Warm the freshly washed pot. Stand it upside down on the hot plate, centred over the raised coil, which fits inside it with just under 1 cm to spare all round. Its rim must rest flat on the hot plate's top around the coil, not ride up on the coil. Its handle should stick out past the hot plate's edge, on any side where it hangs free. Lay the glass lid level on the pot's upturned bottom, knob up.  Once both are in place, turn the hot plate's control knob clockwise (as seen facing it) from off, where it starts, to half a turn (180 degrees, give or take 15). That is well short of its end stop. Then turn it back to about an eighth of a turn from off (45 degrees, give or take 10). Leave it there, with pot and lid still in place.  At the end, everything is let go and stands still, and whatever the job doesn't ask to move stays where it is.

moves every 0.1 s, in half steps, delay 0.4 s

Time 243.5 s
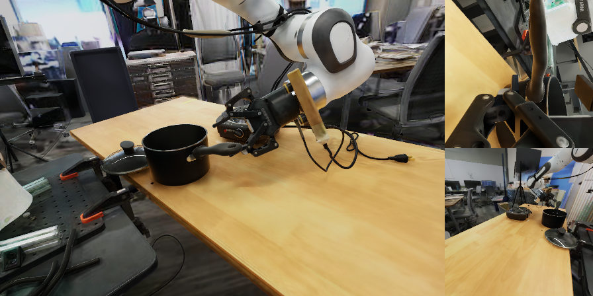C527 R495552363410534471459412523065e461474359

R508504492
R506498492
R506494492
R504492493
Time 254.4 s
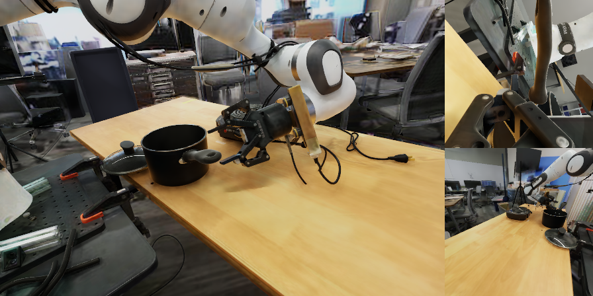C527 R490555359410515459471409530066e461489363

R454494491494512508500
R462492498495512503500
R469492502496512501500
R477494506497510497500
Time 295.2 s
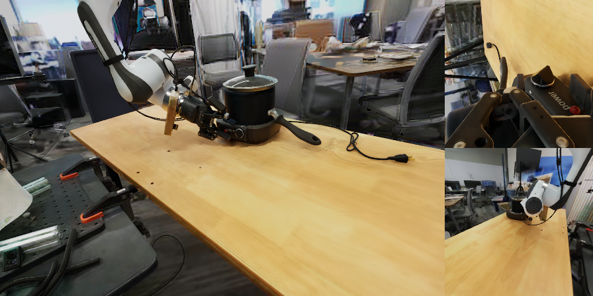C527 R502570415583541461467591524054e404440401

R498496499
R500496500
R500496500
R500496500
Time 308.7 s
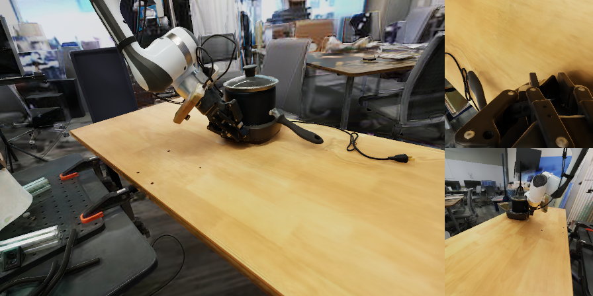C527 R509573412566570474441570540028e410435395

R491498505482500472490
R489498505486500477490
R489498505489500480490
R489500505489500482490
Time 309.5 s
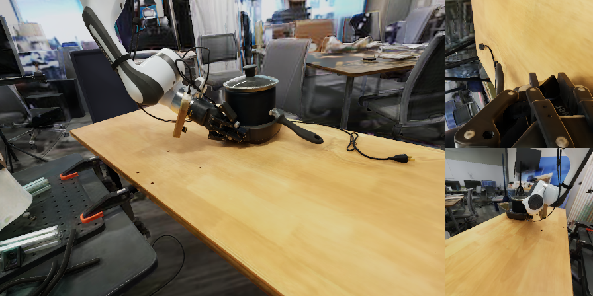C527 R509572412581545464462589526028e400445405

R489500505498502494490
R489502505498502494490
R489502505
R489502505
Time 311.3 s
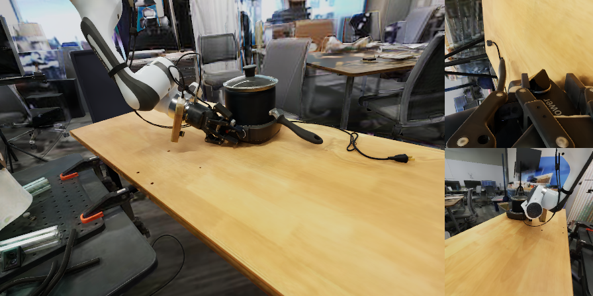C527 R506574415585538463468592522049e396449408

R460446465513506526500
R471456462511504524500
R486468462505504519500
R498478463502502514500
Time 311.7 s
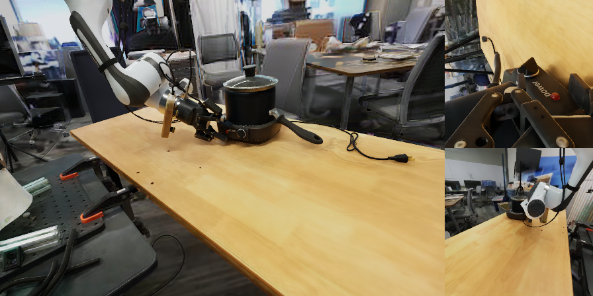C527 R498571418584542465465590526053e392444406

R507486465499502511500
R512490466498502509500
R514490467498502507500
R516490469498502507500
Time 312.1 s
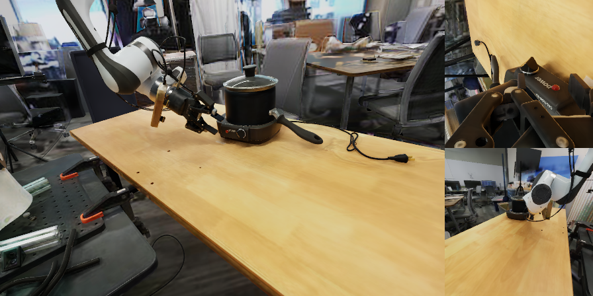C527 R492566418580551467459585532053e392434399

R514490474498500507500
R510490483
R502492493
R500496500
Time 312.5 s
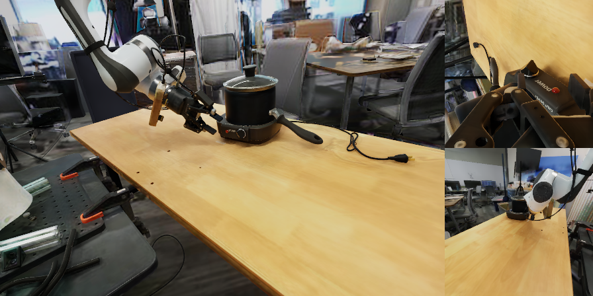C527 R492566417579552467458585532053e393433398

hold
hold
hold
hold
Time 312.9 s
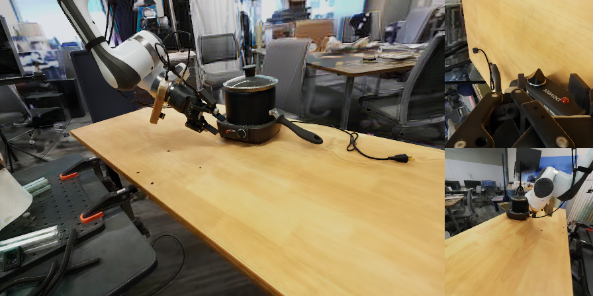C527 R494564414577554466455583532053e394431396

hold
hold
hold
hold
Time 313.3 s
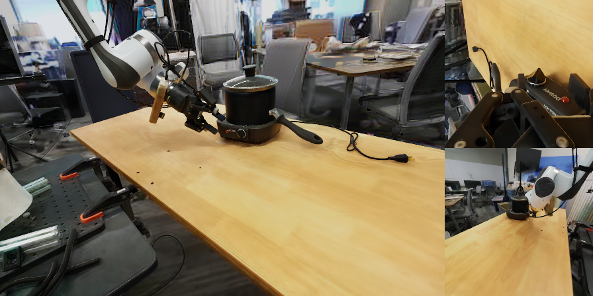C527 R494564414577554466455584531053e394430395

hold
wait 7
R503498503
R503498503
hold
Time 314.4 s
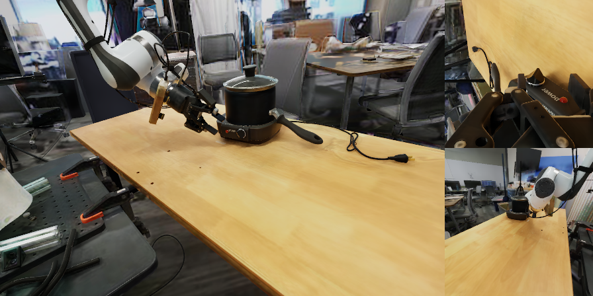C527 R493565414577554466455584531053e394431396

hold
hold
hold
hold
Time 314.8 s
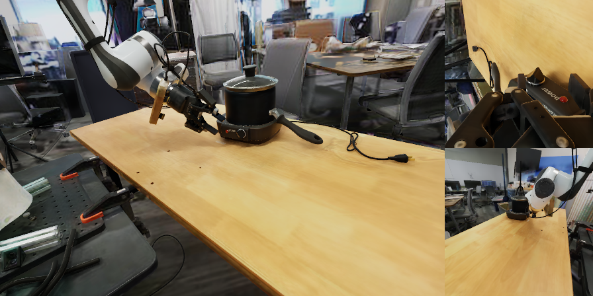C527 R494565414577554466455584532053e394431396

hold
hold
hold
hold
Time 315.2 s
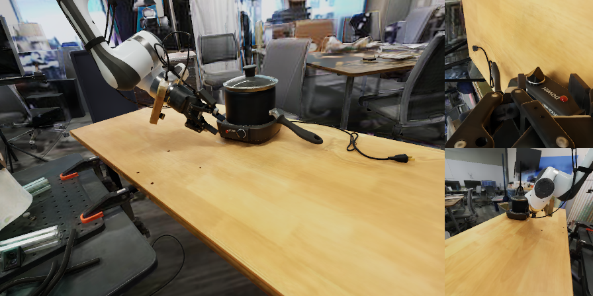C527 R494565414577554466455584532053e394431396

hold
hold
hold
hold
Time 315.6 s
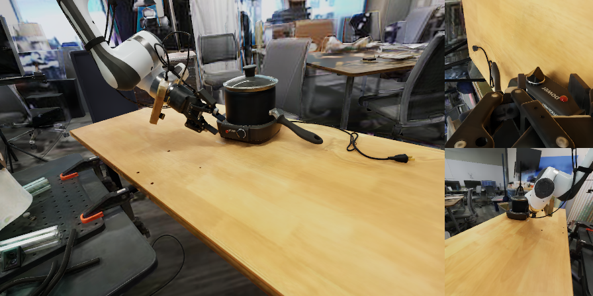C527 R494565414577554466455584532053e394431396

hold
hold
hold
hold
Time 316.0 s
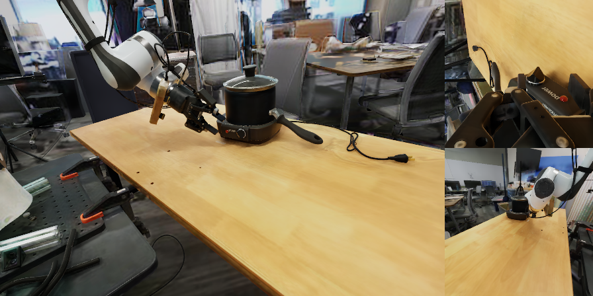C527 R494565414577554466455584532053e394431396

done
